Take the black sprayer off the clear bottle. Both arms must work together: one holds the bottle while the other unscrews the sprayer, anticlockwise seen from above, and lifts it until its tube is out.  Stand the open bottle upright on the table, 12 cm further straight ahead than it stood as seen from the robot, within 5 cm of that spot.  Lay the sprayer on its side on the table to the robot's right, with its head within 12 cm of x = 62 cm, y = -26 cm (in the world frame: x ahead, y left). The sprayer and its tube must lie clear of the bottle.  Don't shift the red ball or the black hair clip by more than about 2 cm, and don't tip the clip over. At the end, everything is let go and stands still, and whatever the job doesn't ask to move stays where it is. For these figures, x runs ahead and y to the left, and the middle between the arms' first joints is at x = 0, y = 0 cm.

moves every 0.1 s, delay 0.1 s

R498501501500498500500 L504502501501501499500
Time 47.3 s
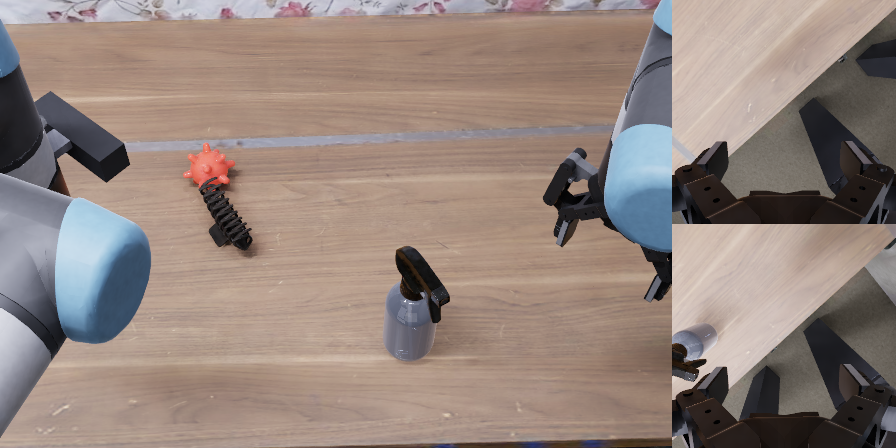C552 R564676371498600499575501434085 L441675364501600500576499435085

R496502502500497500500 L508505503502501497500
R491504505500492500500 L518511506504503493500
R487505508500489500500 L526516509506505490500
R482508511500483500500 L537523512509508487500
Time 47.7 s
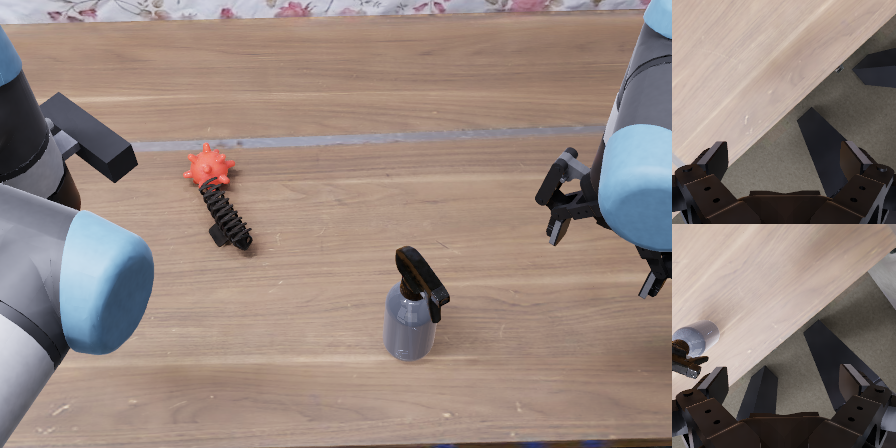C552 R562676372498600499579501439085 L445677367507600504574497433085

R479509513500481500500 L542526514510508485500
R476510514500479500500 L546529514511509484500
R475510514500479500500 L546529514510509483500
R476510514500478500500 L546530514511509483500
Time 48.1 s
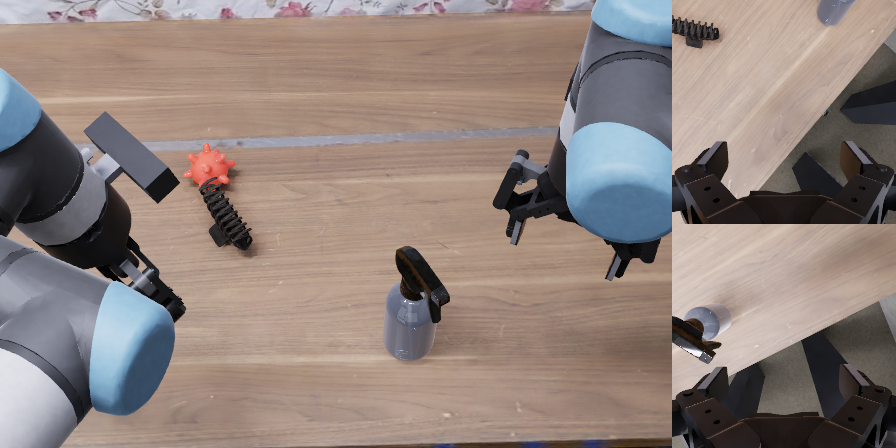C552 R554679377498600499591501460085 L460686373527595516566494425085

R476510514500478499500 L545531514510509483500
R476511514500478499500 L545532514511509484500
R475511514500479499500 L544533513510509484500
R476510514500479500500 L543534513511509484500
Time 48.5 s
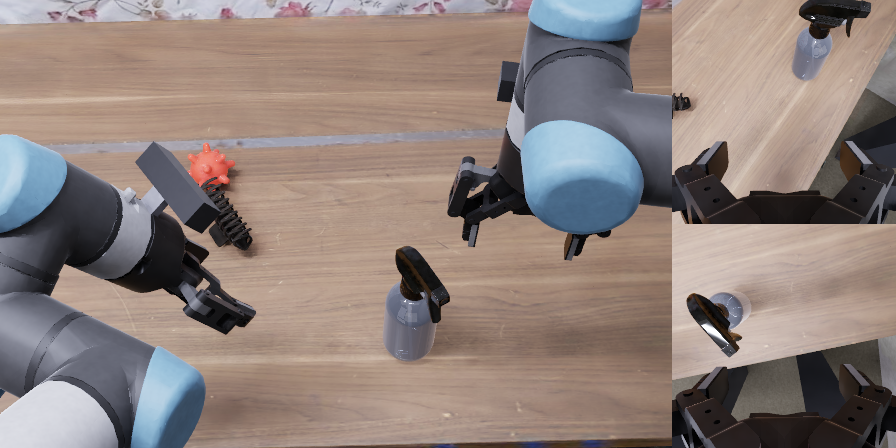C552 R545683382499600499599501486085 L477696379549584525555493417085

R476510514500479500500 L542535512510509484500
R476510514501478500500 L541537511510509484500
R475510515501478500500 L539538510510509484500
R476510515500479500500 L533538508509509485500
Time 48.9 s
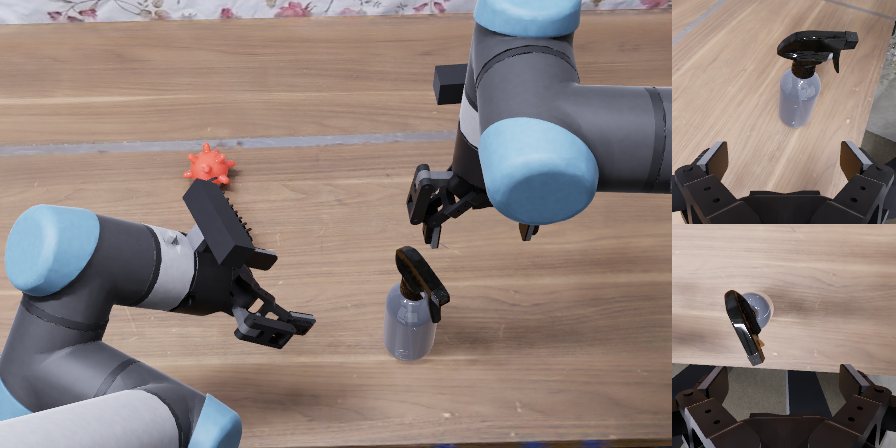C552 R536687387499600500599501514085 L493708385568567530544495410085

R477510514500479500500 L528536506508508487500
R479509512500481500500 L519531504506506490500
R481508510500483500500 L514526503505504492500
R485506508500488499500 L507518501503503494500
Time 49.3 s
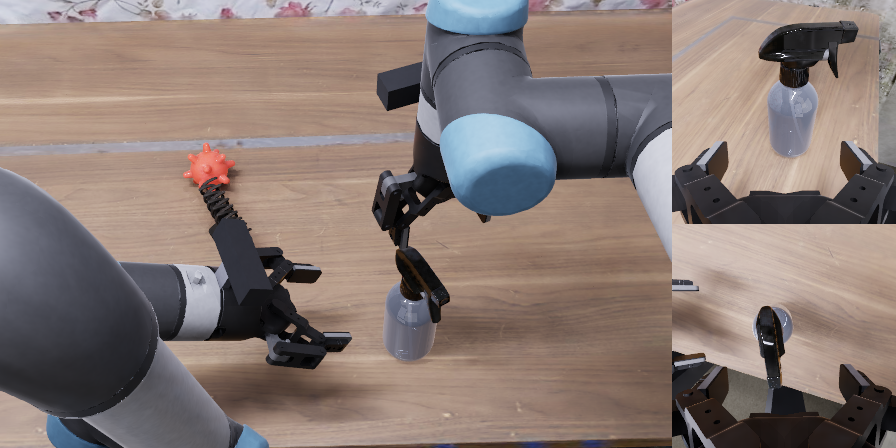C552 R528690392499600500592501538085 L503720388580552530535499406085

R488505507500490499500 L504513500502502496500
R492504504500493500500 L501506499
R495503503500495500500 L500504499
R497502501
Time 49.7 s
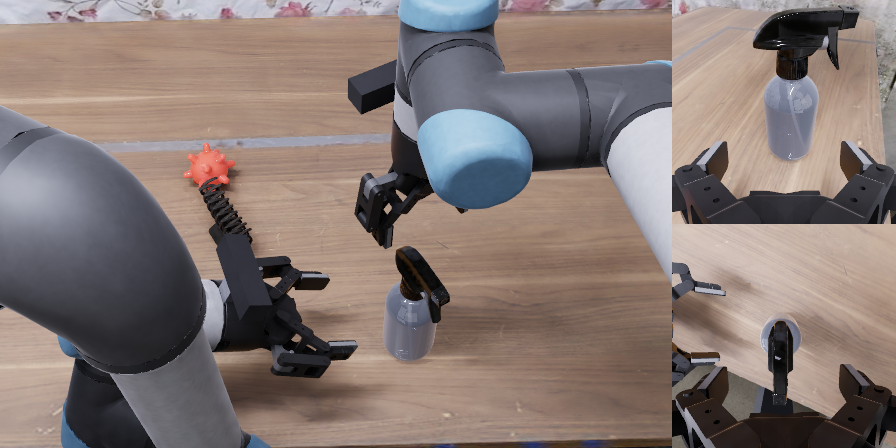C552 R524691394500600500587500549085 L504723388583547529533500406085

R499502500
hold
hold
hold
R500506498499500500460 L507504501
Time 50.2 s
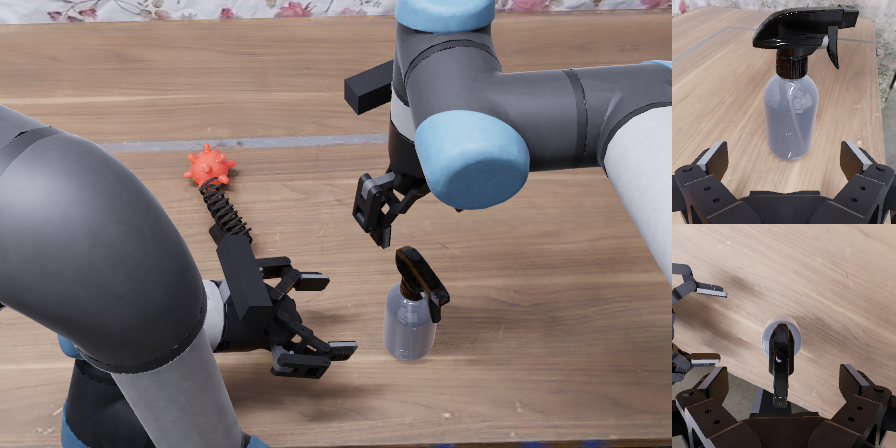C552 R523691395500600501587500550085 L504724388583547529533500406085

R501510497499500500460 L514507502
R501518496499501500460 L527513505
R501524495500502500470 L535517506
R501527496500502500485 L538519508
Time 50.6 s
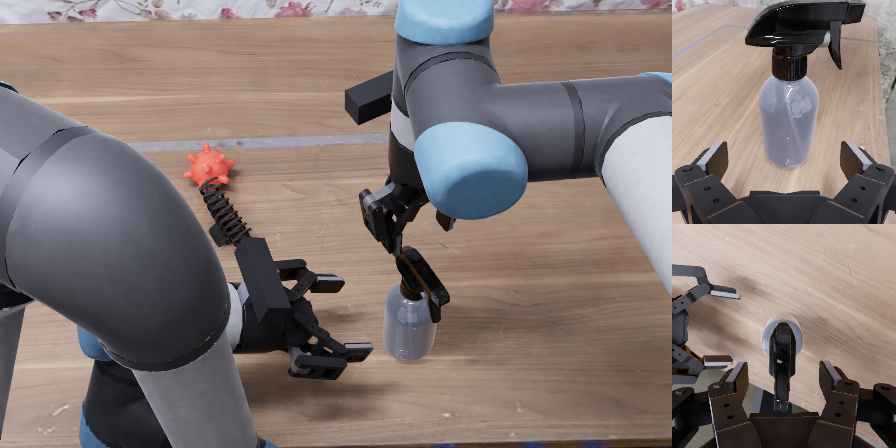C552 R524695394500600500587500550050 L511727389583547529533500406085

R501525497500502500500 L536518509
R501521498 L528515509
R501517498 L524513507
R501512499 L515508505
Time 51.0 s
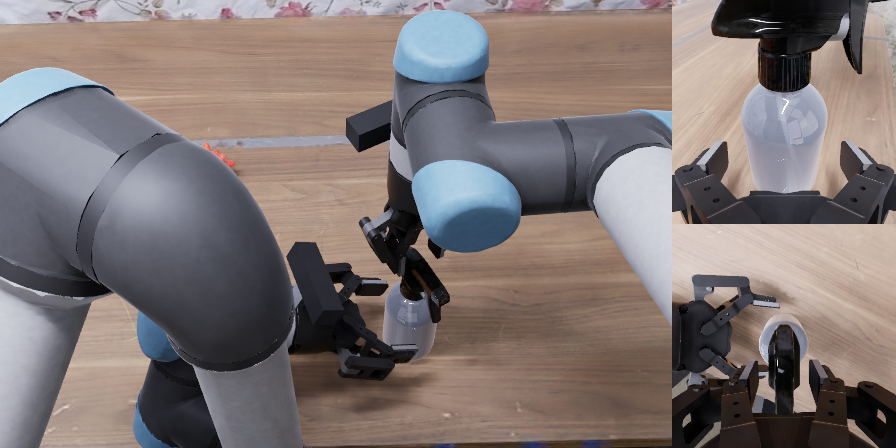C552 R524704393500600500588500548040 L522733392583547529533500406085

R501508499500501500500 L511505503
R501505499500501500460 L504502502500500500460
R501503499499501500460 L503501501500500500460
R501501500499501500461 L501500500500500500460
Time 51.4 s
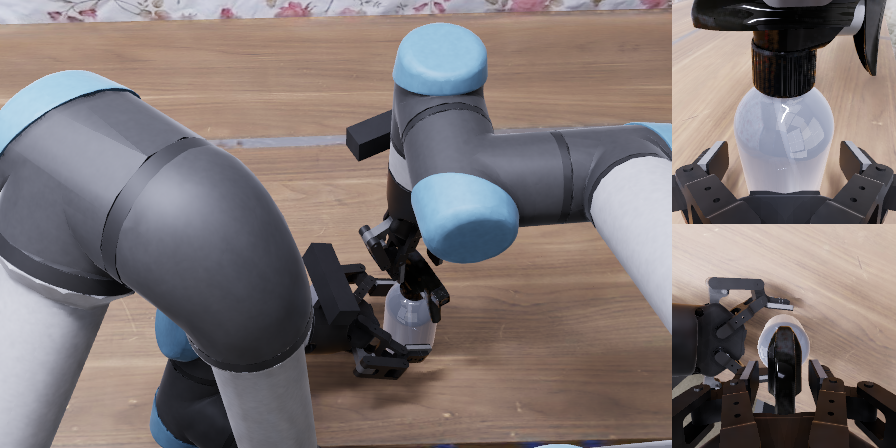C552 R524706393500600501588500548039 L526735393583547529533500406084

R501501500499501500475 L501500500500500500460
R501501500500501500480 L500500500500500500460
R501500500500500500481 L500500500500500500460
R501500500500500500481 L500500500500500500460
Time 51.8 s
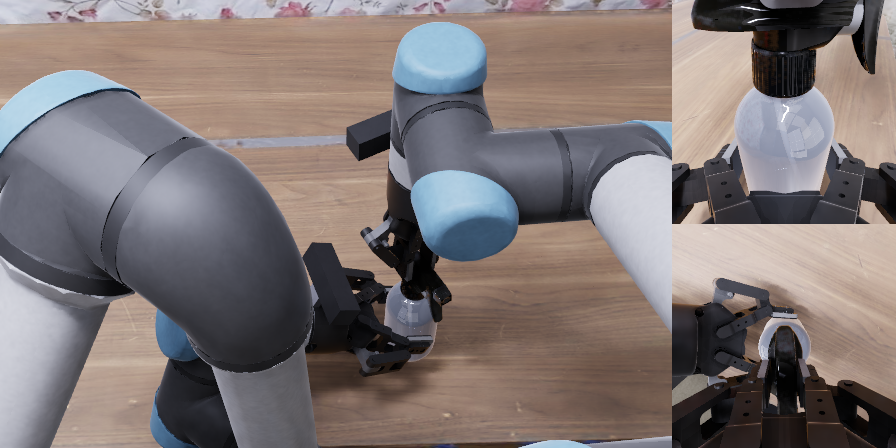C552 R524706393500600500588500547020 L526735394583547529533500406059

hold
hold
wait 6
R500500500500488500490
R500500500500476500490
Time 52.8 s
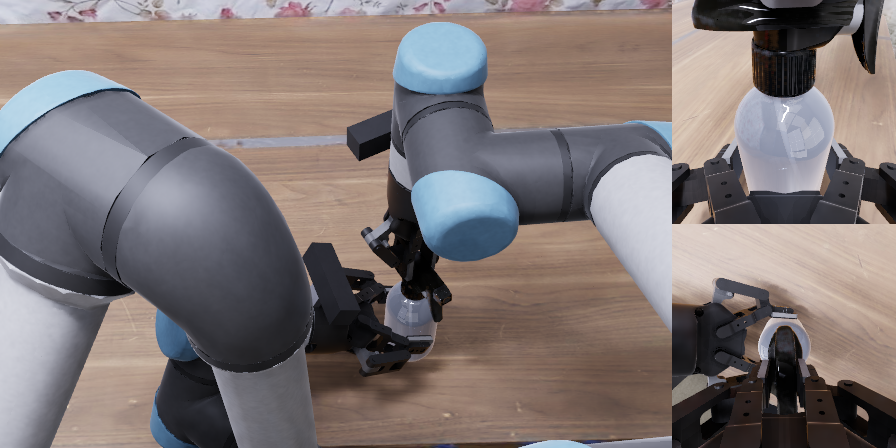C552 R524706393500600500588500547019 L526735394583547529533500406059

R500500500500458500490
R501500500500448500490
R500500500500439500490
R500499500500438500490
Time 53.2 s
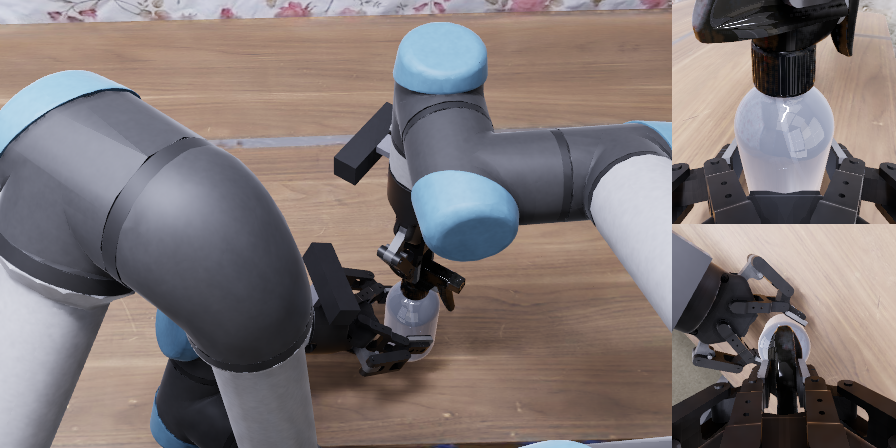C552 R524706393500600500550500586019 L526735394583547529533500406059

R500499500500442500490
R500498500500446500490
R500495500500457500490
R500493500500464500490
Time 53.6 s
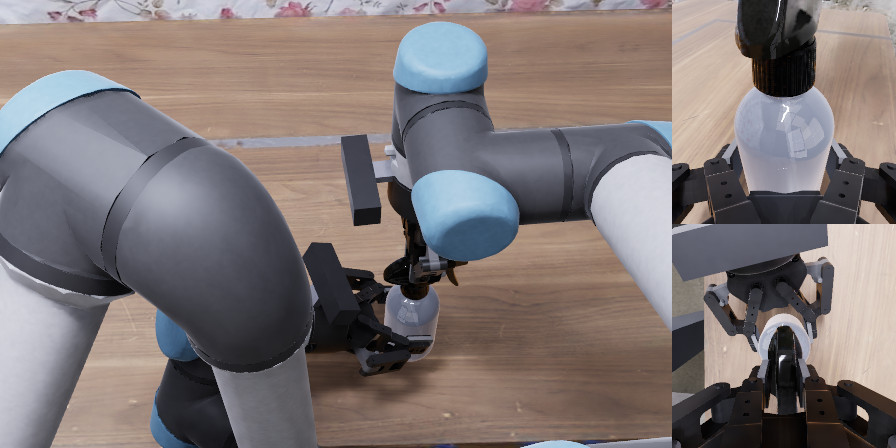C552 R524706393500600500480500598019 L526735394583547529533500406059

R500486500500477500490
R499480501500484501490
R499468501501492501490
R499461500501495500490
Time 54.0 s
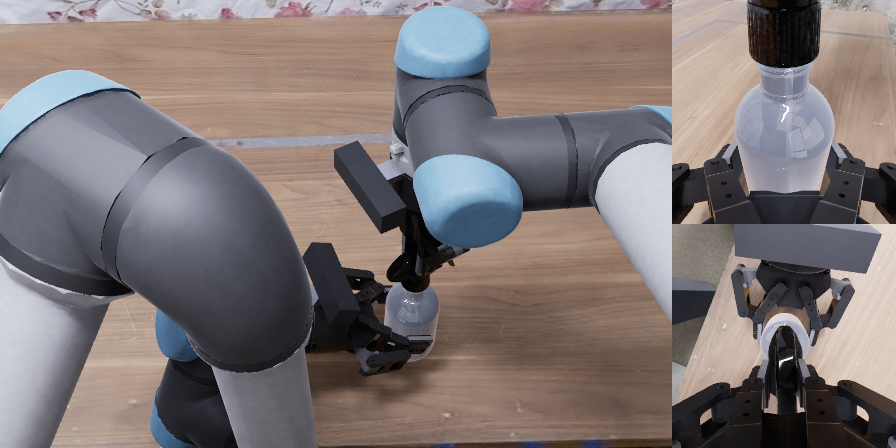C552 R524701393500600499453501588019 L526735394583547529533500406059

R500450500
R500444500
R500442500
R500444500
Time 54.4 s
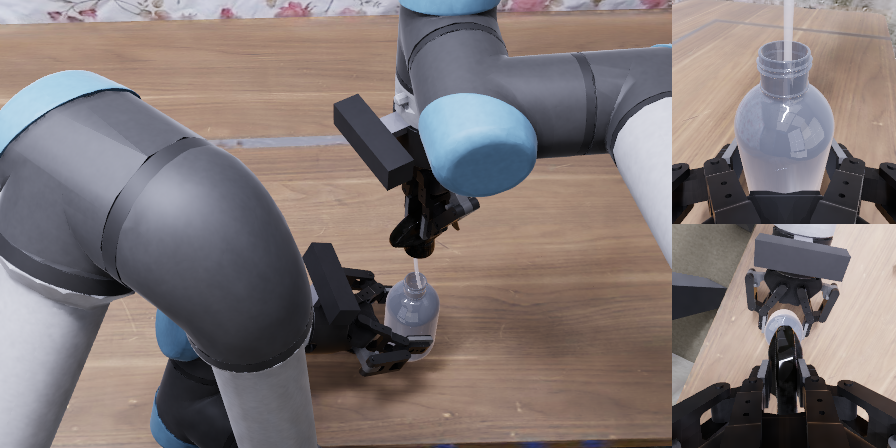C552 R524684393500600499450501587019 L526735394583547529533500406059

R500455500
R500465500
R500481500
R500491500
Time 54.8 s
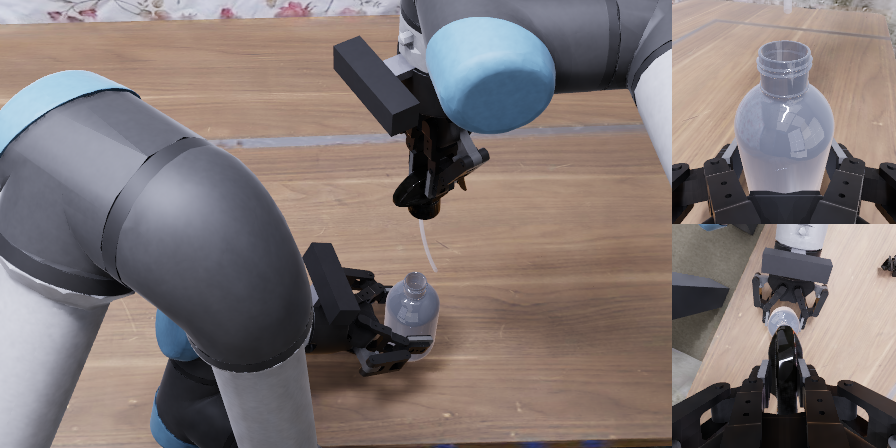C552 R524670393500600500450501587019 L526735394583547529533500406059

R500498500
R500498500
R500498499
R500498499
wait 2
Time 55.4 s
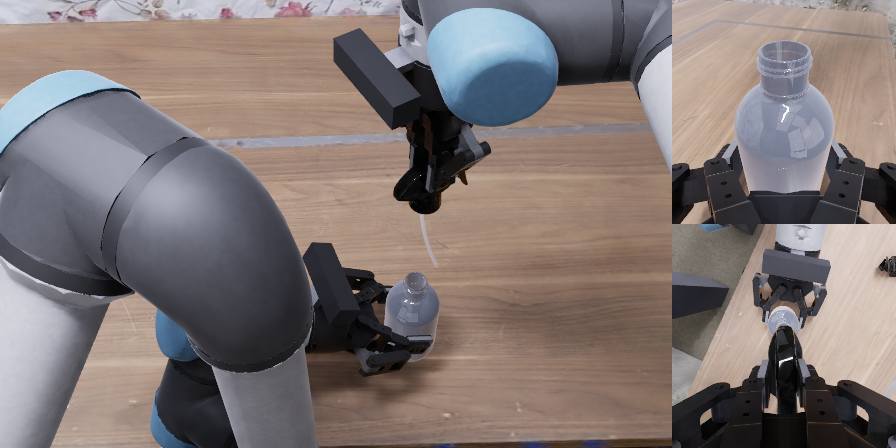C552 R524667393500600500450500587019 L526735394583547529533500406059

hold
R504500505501500501490
R508500510503501501490
R519502523507502503490
R527504532509503504490
R536509542513504505490 L500498501
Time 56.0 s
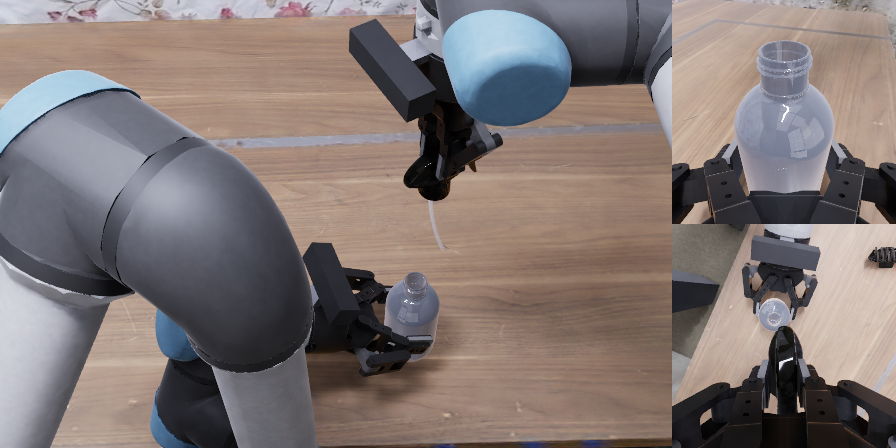C552 R528667398498600506451494587019 L526735394583547529533500406059

R539513545515505506490 L500495503
R540521547518506507490 L500490509
R539526545518506507490 L500487515
R535537541518505507490 L500488525
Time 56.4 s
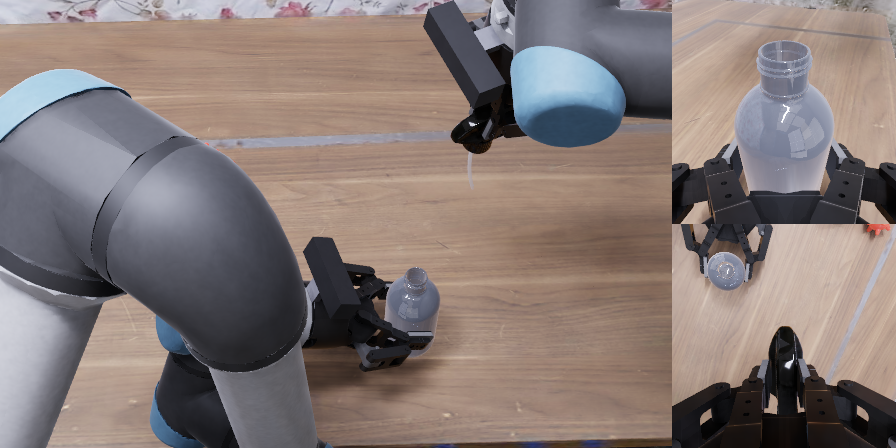C552 R542672415491596526458472587019 L526733395583548528533499406059

R532544537517505507490 L499491532
R526553531517505507490 L498494537
R522556526517506507490 L498495538
R518561520517506507490 L499498537
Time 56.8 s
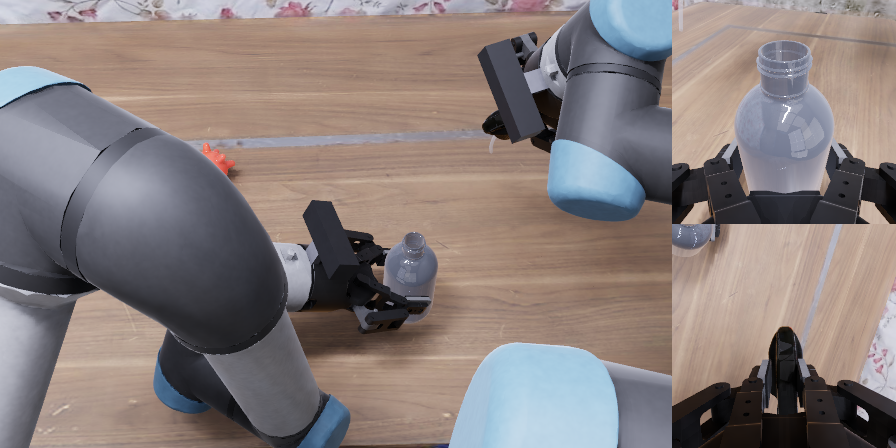C552 R553688429485586549467449580019 L526731406583547528533499405059

R516562518517506507490 L499499536
R513564515517505507490 L498503531
R512563513517505507490 L498505528
R509560510515505506490 L498509520
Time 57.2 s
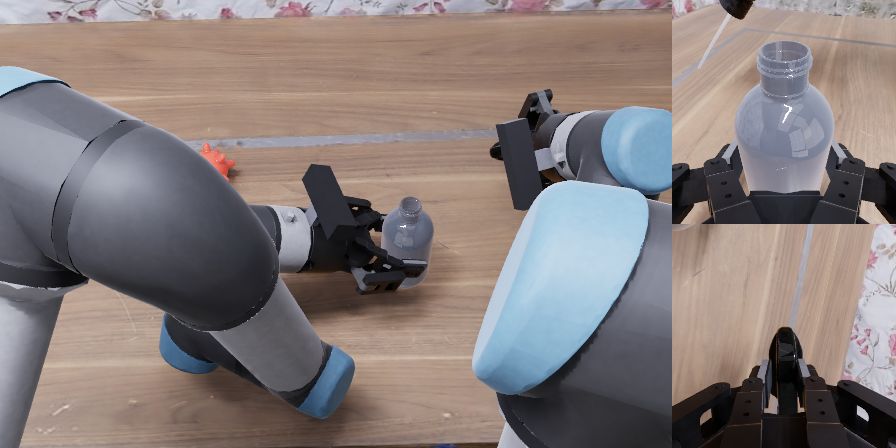C552 R558709436482571568478430567019 L525731418583547529533500405059

R508556508513505506490 L499510515
R505549506511504505490 L499509508
R504543503509503505490 L499506506
R502534502505502503490 L498503503
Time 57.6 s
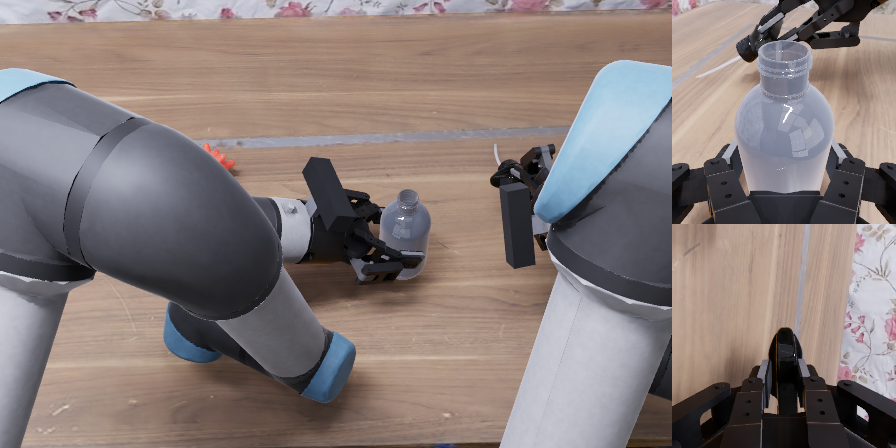C552 R561728439482557580486418555019 L525734423583547529533499405059

R502529501503501502490 L499501502
R501519501
R501514500
R501507500
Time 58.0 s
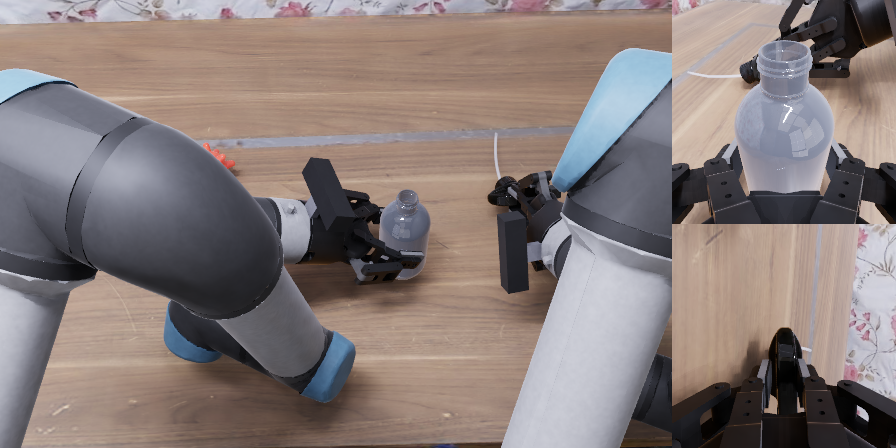C552 R562737440482553583489415551019 L525735423583547529533500405059

R500504500
hold
hold
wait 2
R500501500494500499515 L499500501500500500526
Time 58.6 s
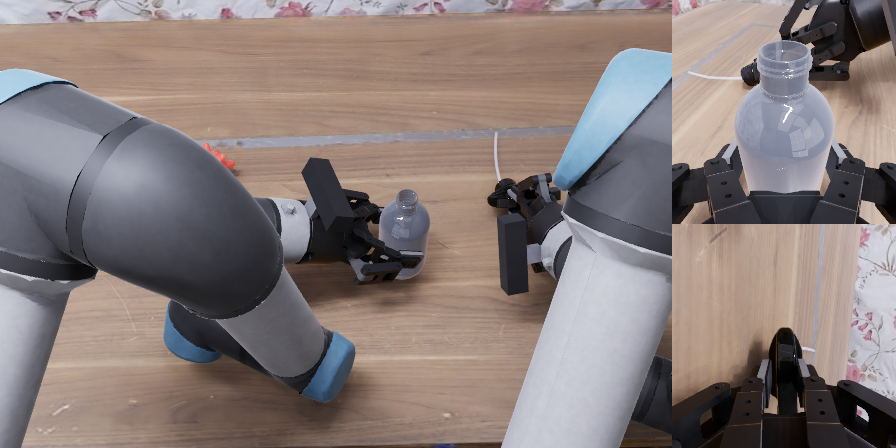C552 R562738440482553583489415552019 L525735423583547529533500406059

R500502500488500498515 L499500501500500500526
R500501501483500496529 L500500500500500500526
R499502501482500496523 L500500500500500500521
R499501499482500496523 L497498499500500500508
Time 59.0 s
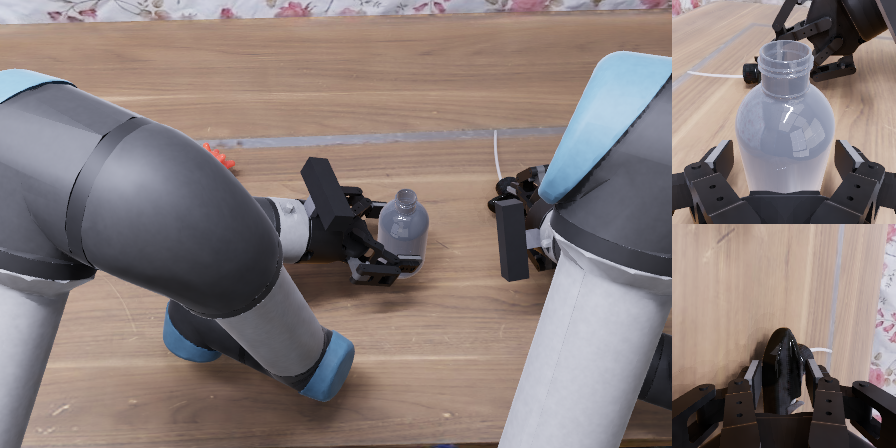C552 R562739440484566574487425564041 L525735424583547529533500406081

R499501497482500496512 L494497497
R501500491483500496511 L487492494
R502499486484499496500 L481487493
R504492481487499497500 L475483492
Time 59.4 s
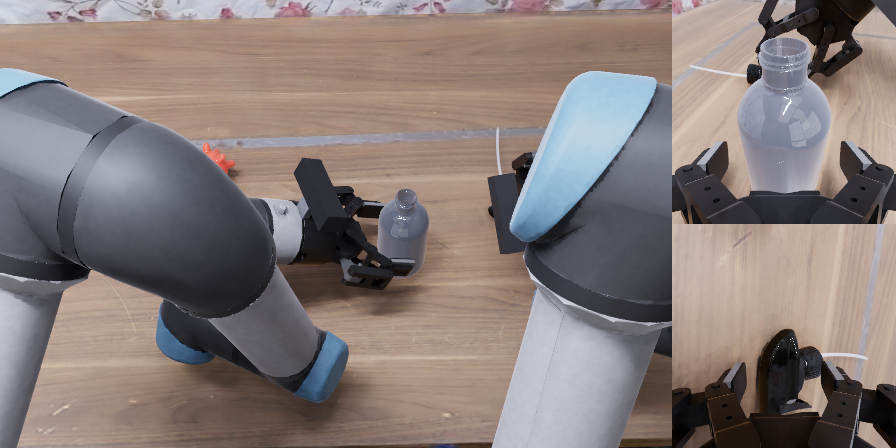C552 R562740439487580558484440579058 L523734423583547529533499406085

R504485480489499497500 L473482491
R503475482492500498500 L473482490
R503471485494500498500 L475483491
R502470490496500499500 L482487493
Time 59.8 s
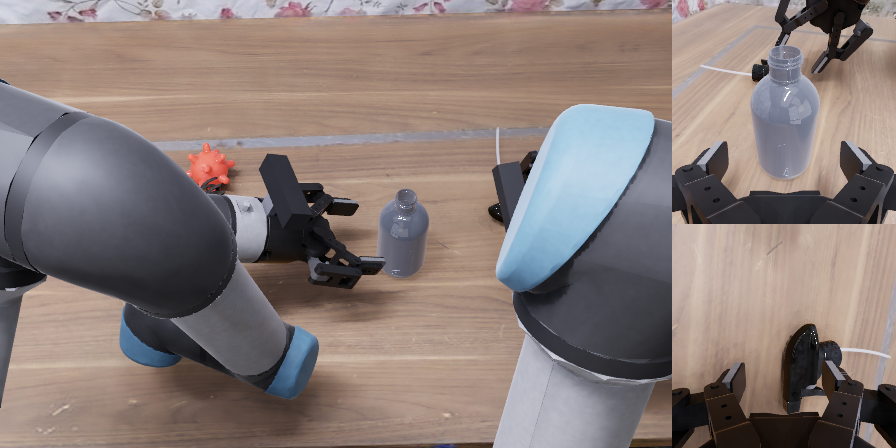C552 R564735431490589544481455587059 L512729419583547529533499406085

R502472494 L488490495
R501483498 L495494497
R501492499 L498496498
L500498499
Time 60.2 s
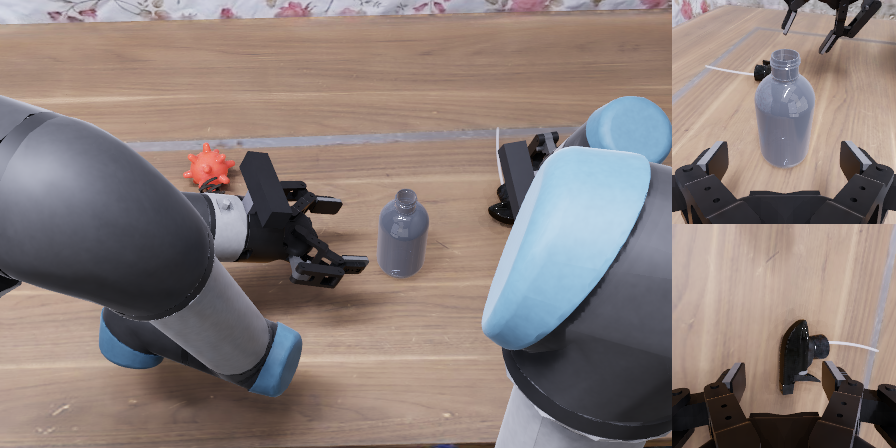C552 R564727429491590542481457588059 L508726418583547529533500406085

L500497499
L500497499
L500497499
hold
hold
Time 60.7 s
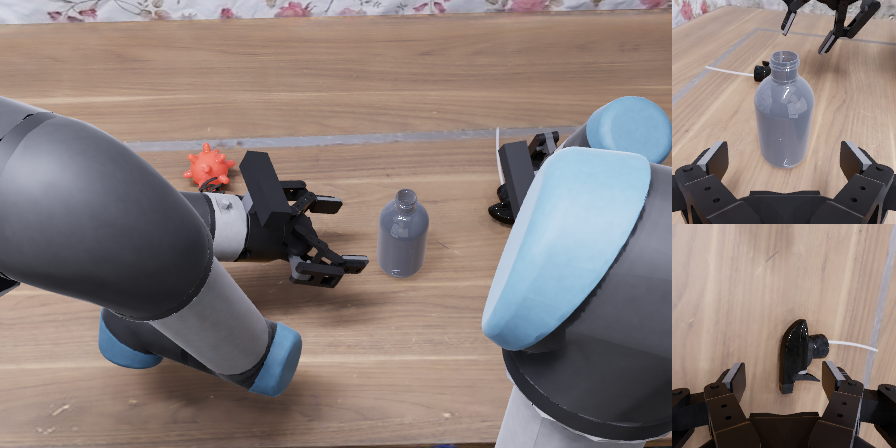C552 R564727429491590542481457588059 L508726418583547529533500406085

hold
hold
hold
hold
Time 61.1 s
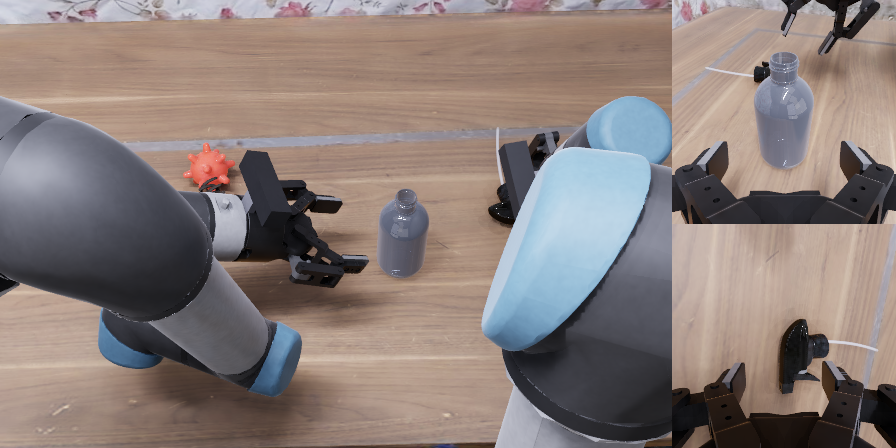C552 R564727429491590542481457588059 L508725418583547529533500406085

hold
hold
hold
hold
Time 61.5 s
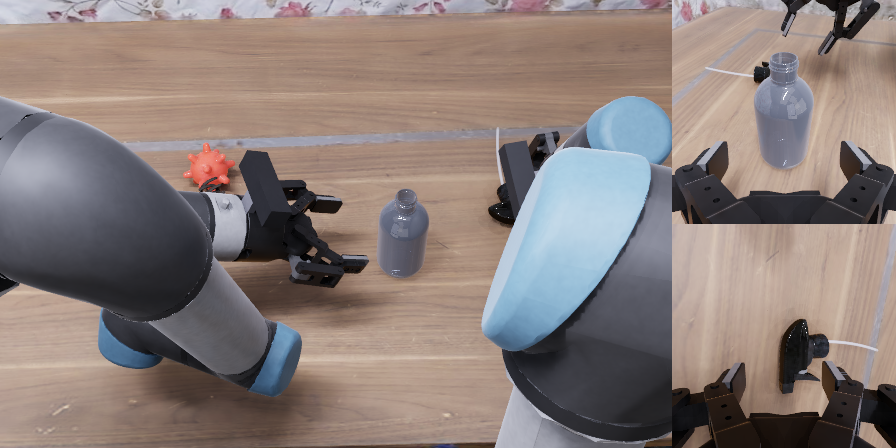C552 R564727429491590542481457588059 L508725418583547529533500406085

hold
hold
hold
hold
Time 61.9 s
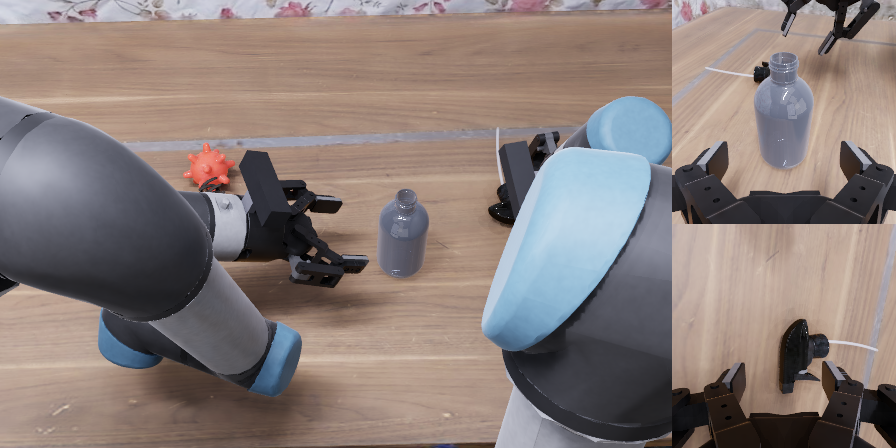C552 R564727429491590542481457588059 L508725418583547529533500406085

done
